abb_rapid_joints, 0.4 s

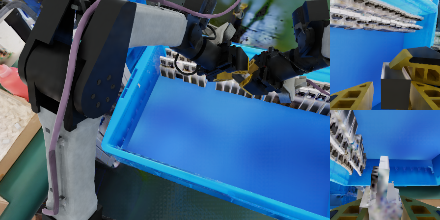R joints 15 135 92 -34 -42 111, 428 -3 190, -1 69 -72, -100 1 1, 25. L joints -13 126 81 -22 40 -27, 434 21 209, 15 -69 -71, 4 -71 70, 37. Camera 56 14 745, 40 25 -88, 28 -95 -14
T_ROB_R: MoveAbsJ [14.5,134.6,92.2,-34.4,-42.3,110.5], vmax, fine, tool0;
T_ROB_R: g_MoveTo 24.7;
T_ROB_L: MoveAbsJ [-13.2,126.4,81.1,-21.6,39.6,-27.1], vmax, fine, tool0;
T_ROB_L: g_MoveTo 37.0;

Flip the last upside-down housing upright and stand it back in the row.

T_ROB_R: MoveAbsJ [14.5,134.7,92.1,-34.5,-43.2,108.3], vmax, fine, tool0;
T_ROB_R: g_MoveTo 0.0;
T_ROB_L: MoveAbsJ [-7.8,125.5,83.7,-29.9,48.7,-19.1], vmax, fine, tool0;
T_ROB_L: g_MoveTo 37.2;
